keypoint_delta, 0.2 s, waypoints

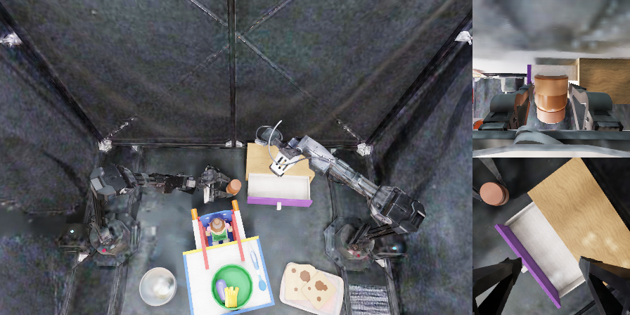R 160 1020 462, -19 97 16, 64 -1 77, 63. L -24 1194 436, 92 40 1, -2 1 100, 51. Camera 1260, 0 90 43, 100 0 0

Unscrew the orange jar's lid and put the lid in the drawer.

R500500500497500497503500504 L498493492498501466498502546
